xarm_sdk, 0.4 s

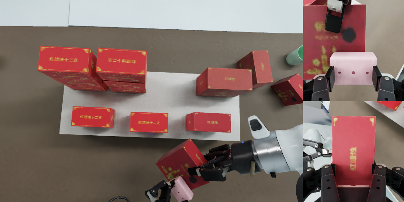R 367 -126 317, -26 76 -59, 37 -49 -79, 53. L 299 -81 313, 37 -51 -78, -80 -60 1, 54. Camera 473 13 876, 14 -3 -99, 1 -100 3
right.set_servo_cartesian([367.4, -125.5, 317.4, -127.0, -8.8, 25.8])
right.set_gripper_position(507)
left.set_servo_cartesian([299.1, -81.5, 313.2, 179.1, -38.7, -52.7])
left.set_gripper_position(526)

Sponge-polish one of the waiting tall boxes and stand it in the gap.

right.set_servo_cartesian([369.2, -122.4, 320.9, -127.1, -9.3, 25.5])
right.set_gripper_position(125)
left.set_servo_cartesian([310.9, -83.4, 308.3, 180.0, -38.0, -52.3])
left.set_gripper_position(135)
